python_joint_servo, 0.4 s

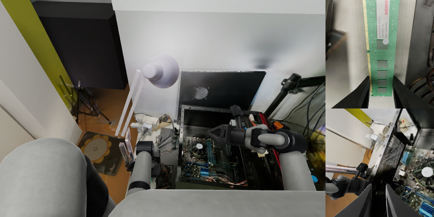R joints 26 19 15 -138 43 73 -20, 439 -126 277, 52 66 -54, 27 -73 -63, 18. L joints 17 -6 -2 -89 -11 76 0, 370 133 21, -1 -1 -100, 0 -100 1, 29. Torso joints 708. Base. Camera 66 60 803, 69 1 -72, 1 -100 0
right.servo_j([0.461, 0.330, 0.259, -2.406, 0.746, 1.281, -0.355])
right.gripper.move(0.018)
left.servo_j([0.297, -0.112, -0.038, -1.561, -0.188, 1.327, 0.003])
left.gripper.move(0.029)
torso.move(0.708)
base.move(0.000, 0.000, 0.000)

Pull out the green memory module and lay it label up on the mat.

right.gripper.move(0.020)
left.servo_j([0.278, -0.121, -0.027, -1.511, -0.192, 1.295, 0.003])
left.gripper.move(0.052)
base.move(0.000, 0.000, -0.001)
